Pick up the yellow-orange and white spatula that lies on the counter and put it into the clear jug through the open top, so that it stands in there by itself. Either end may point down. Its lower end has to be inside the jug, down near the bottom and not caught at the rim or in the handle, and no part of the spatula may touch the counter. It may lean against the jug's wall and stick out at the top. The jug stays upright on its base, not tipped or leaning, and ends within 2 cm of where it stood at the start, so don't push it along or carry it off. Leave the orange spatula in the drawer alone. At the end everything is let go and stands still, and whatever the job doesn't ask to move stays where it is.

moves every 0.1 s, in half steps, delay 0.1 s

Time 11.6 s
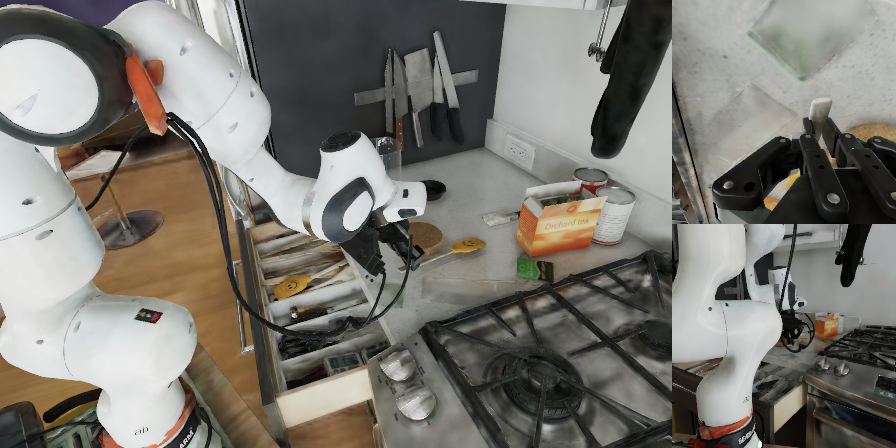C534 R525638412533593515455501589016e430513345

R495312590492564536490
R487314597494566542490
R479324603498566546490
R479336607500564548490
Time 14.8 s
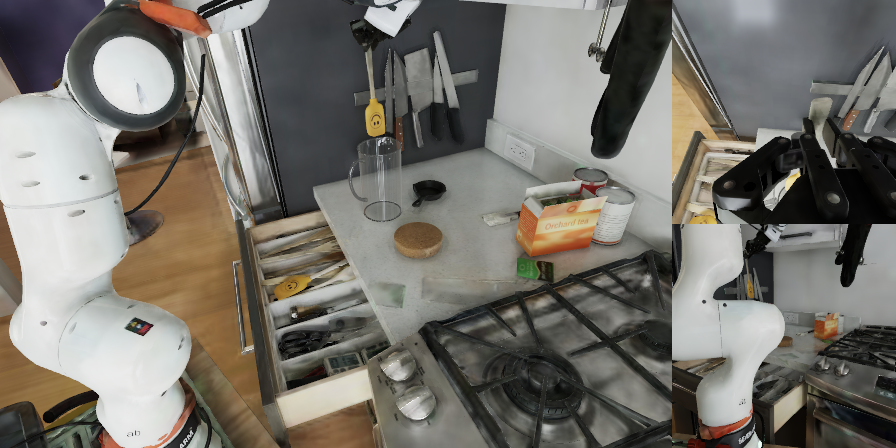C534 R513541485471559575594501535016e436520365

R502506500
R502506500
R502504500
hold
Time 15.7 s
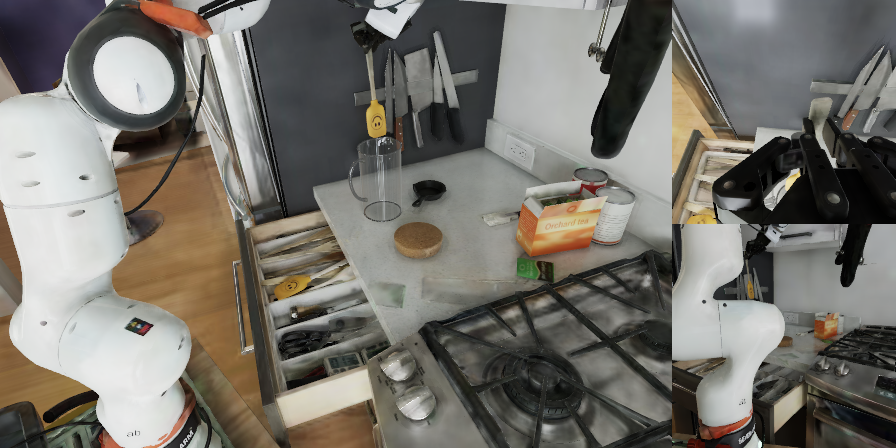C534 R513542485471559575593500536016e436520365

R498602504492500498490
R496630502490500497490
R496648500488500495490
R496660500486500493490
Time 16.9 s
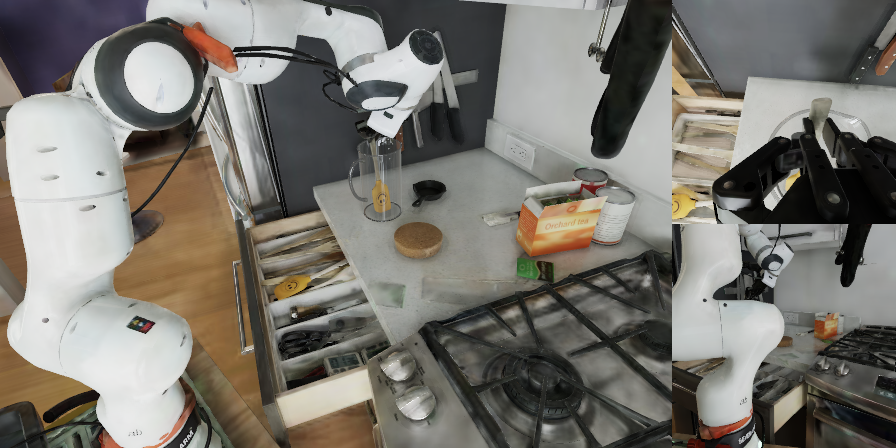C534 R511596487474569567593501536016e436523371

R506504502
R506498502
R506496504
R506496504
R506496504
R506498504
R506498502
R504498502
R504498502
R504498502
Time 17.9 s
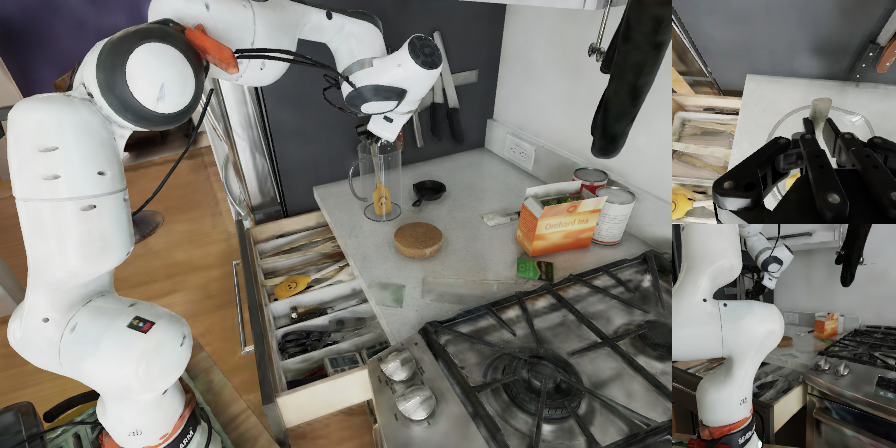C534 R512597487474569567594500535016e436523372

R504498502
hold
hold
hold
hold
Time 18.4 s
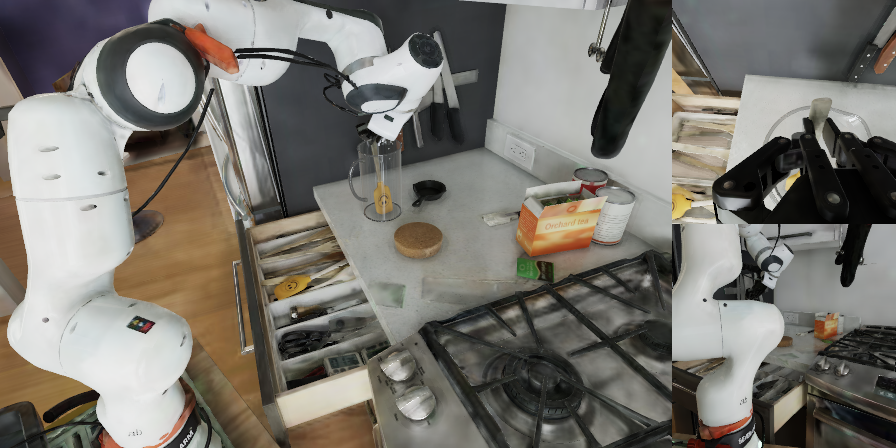C534 R512597487475569567594500535016e436524372

R498502500500498502517
R498500500500500502517
R498500498500498502517
R498500498500498502508
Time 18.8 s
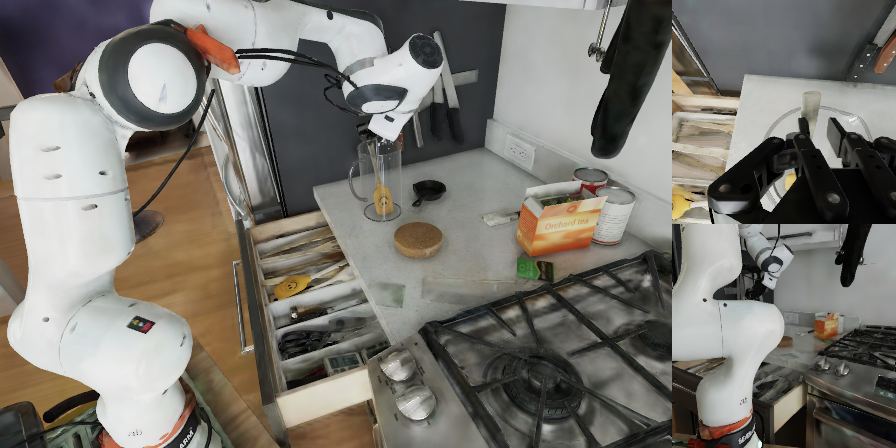C534 R512597487475569567594500535029e436524372

hold
hold
hold
hold
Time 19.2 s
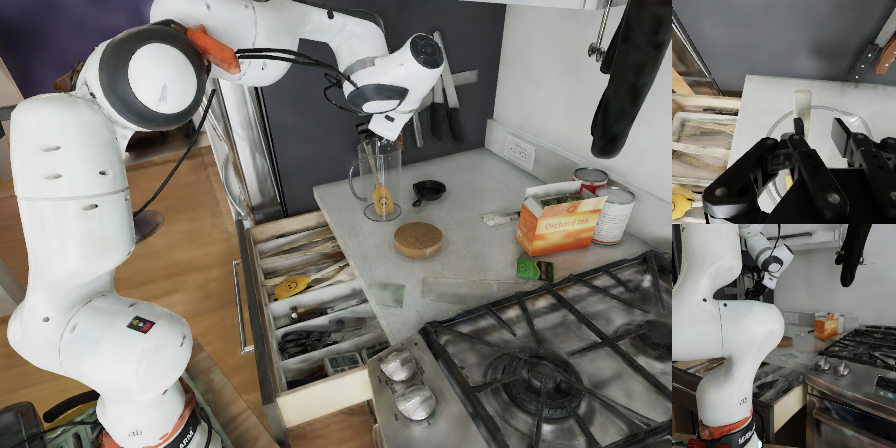C534 R512597487474569567593500536034e436524372

hold
hold
hold
R504482492
R505466482
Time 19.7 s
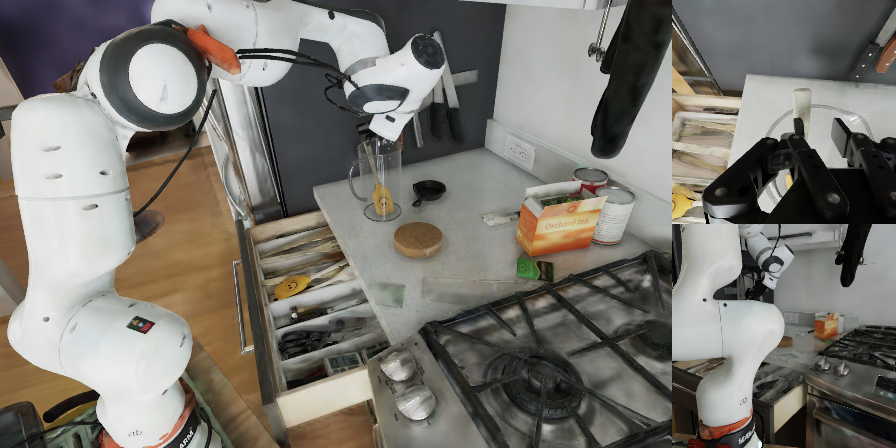C534 R512597487474569567593501536034e436524372

R512438465500500500518
R515414449498502500518
R515398435496502500539
R510390427496502500529
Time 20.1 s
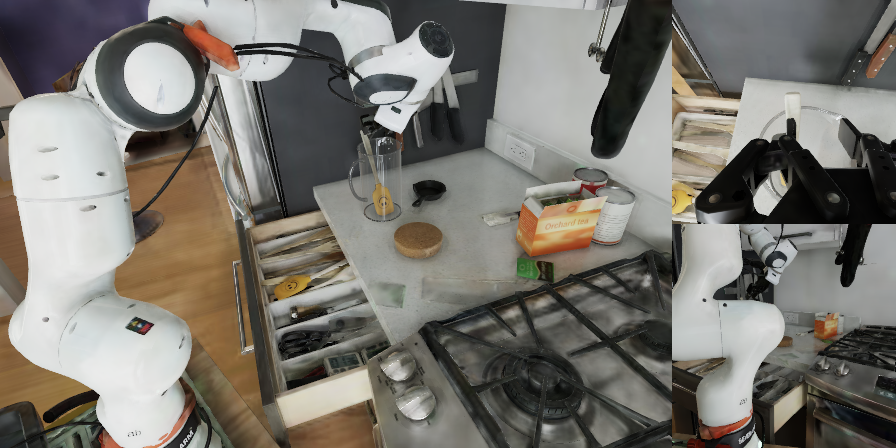C534 R515589484474568568593499536051e437523370

R505404434496502500533
R501422442494502502524
R496456460494502502514
R493482474492504502500
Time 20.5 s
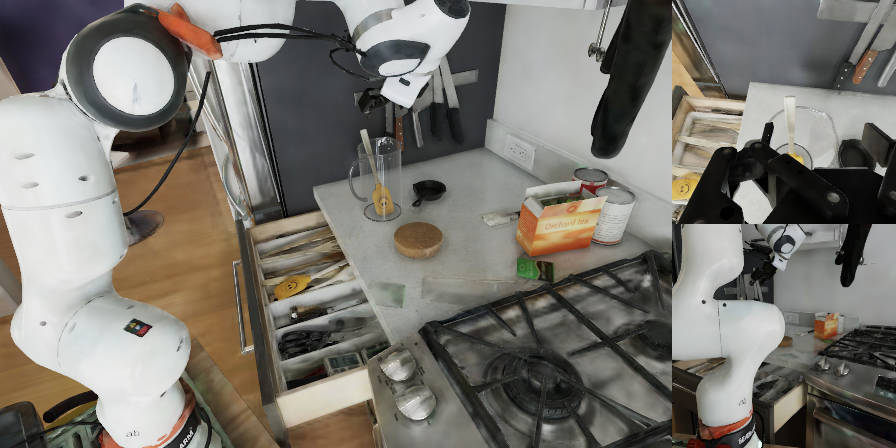C534 R518575476474567569593498537087e436520364

R493500484492504500500
R491506488492504500500
R491504488492502500500
R492504490492502500500
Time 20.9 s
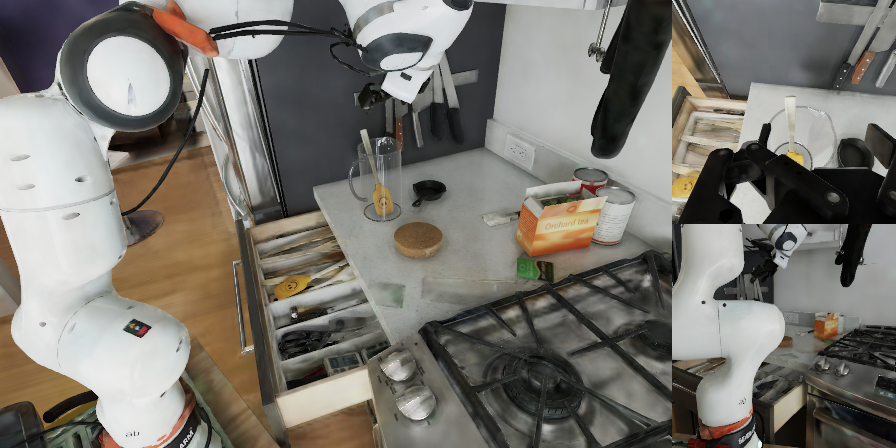C534 R518573475474568569593499537089e436519363

R490500493494502500500
R490498495
R492494496
R496496496
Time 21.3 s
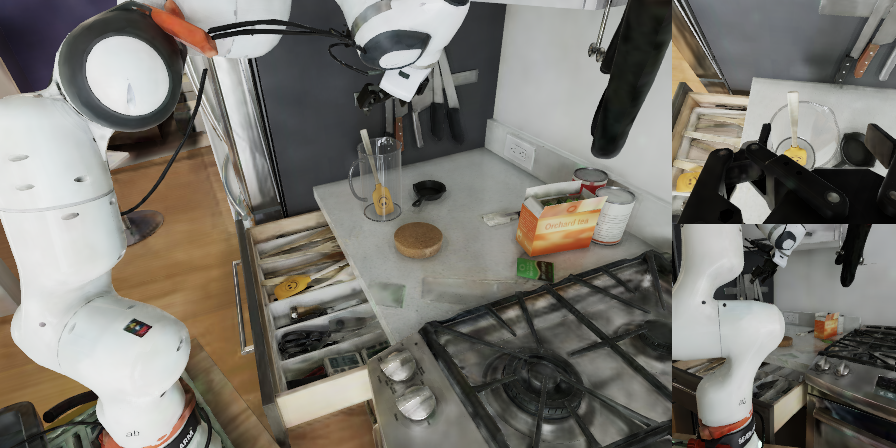C534 R518574474474570567593500536089e436519363

hold
R500504498
R500504500
hold
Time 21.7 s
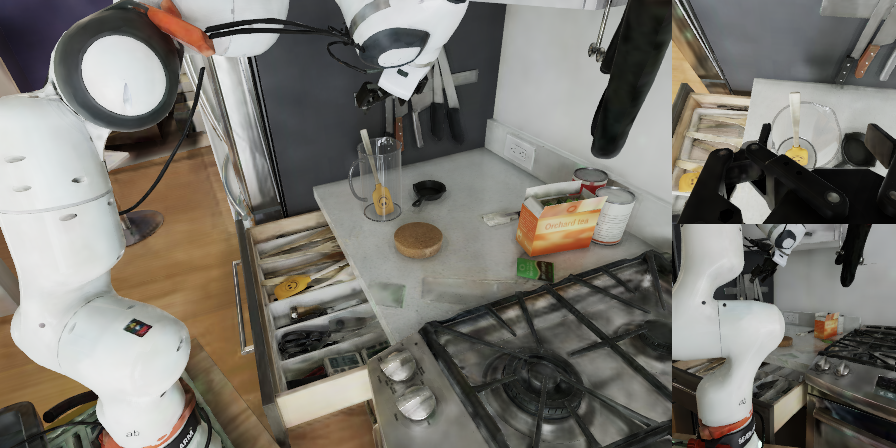C534 R517573474474570567593501536089e435519362

hold
hold
hold
hold
hold
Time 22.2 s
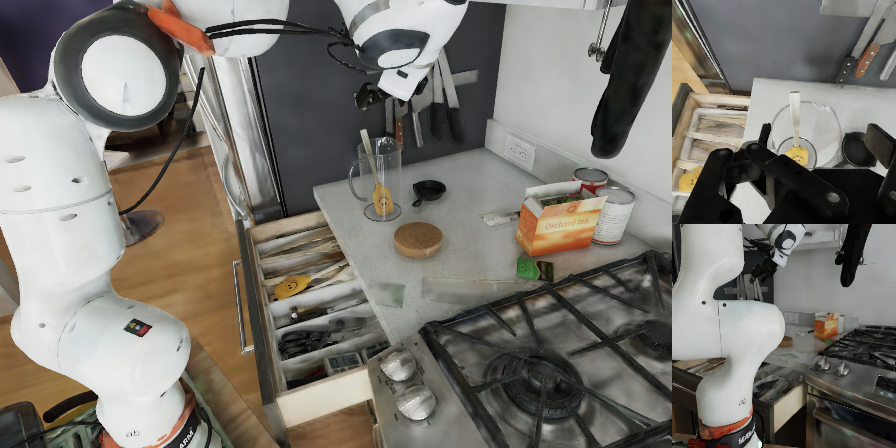C534 R517573474474570567593500536089e435519362

hold
hold
hold
hold
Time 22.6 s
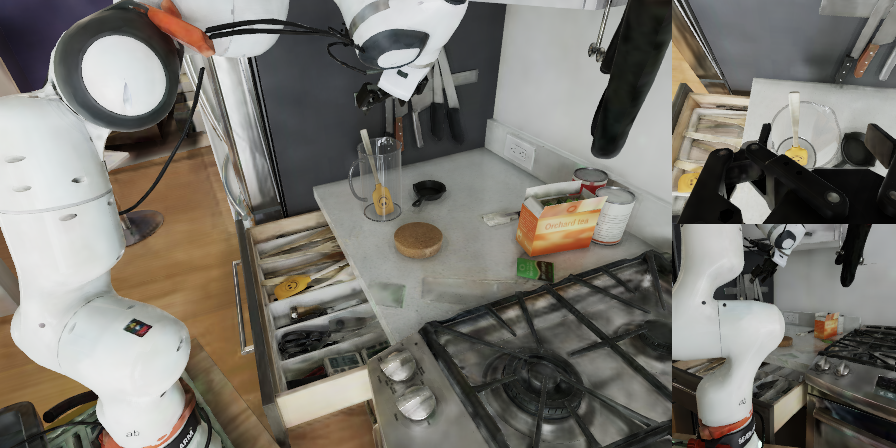C534 R517573474474570567593500536089e435519362

hold
hold
hold
hold
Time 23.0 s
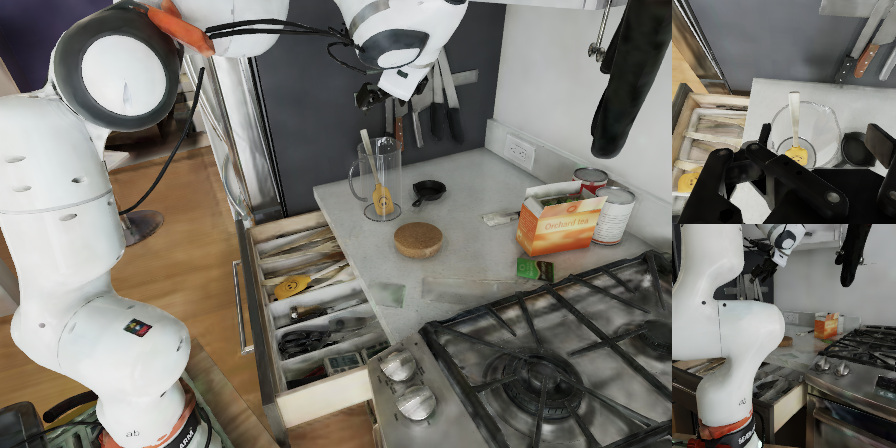C534 R517573474474570567593500536089e435519362

hold
hold
hold
hold
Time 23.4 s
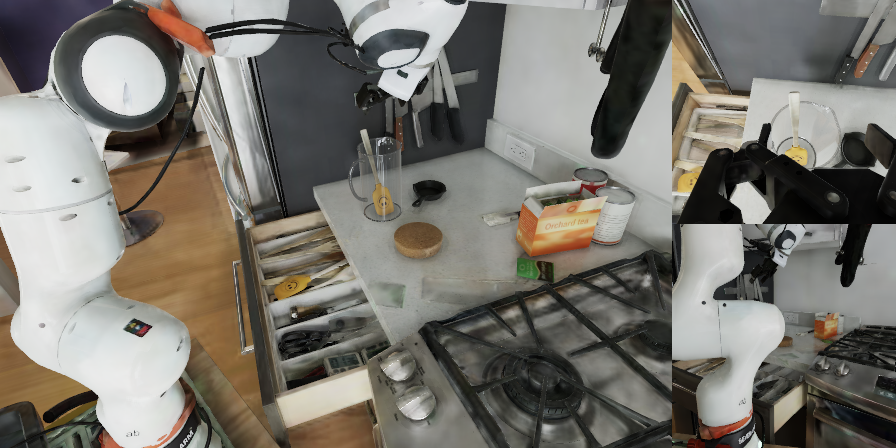C534 R517573474474570567593500536089e435519362

done
